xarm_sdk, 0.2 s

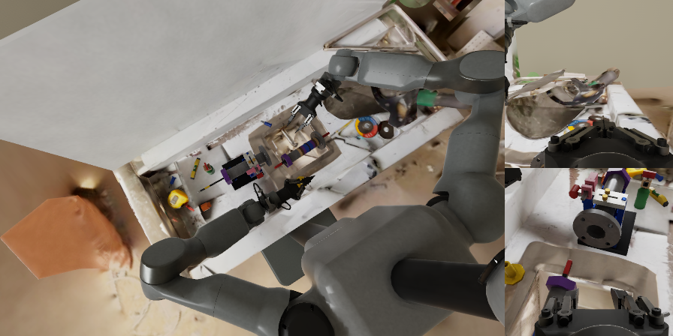R 469 -147 166, -17 62 -77, 96 27 0, 46. L 245 -88 212, 0 -99 -10, -100 0 0, 2. Camera 264 182 1069, 16 -9 -98, -52 -85 0
right.set_servo_cartesian([469.1, -146.6, 166.3, 179.9, -39.9, 105.7])
right.set_gripper_position(436)
left.set_servo_cartesian([245.2, -88.3, 212.5, -178.9, -84.1, -91.3])
left.set_gripper_position(15)

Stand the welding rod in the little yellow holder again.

left.set_servo_cartesian([247.2, -88.4, 212.8, -177.8, -84.2, -92.2])
left.set_gripper_position(0)
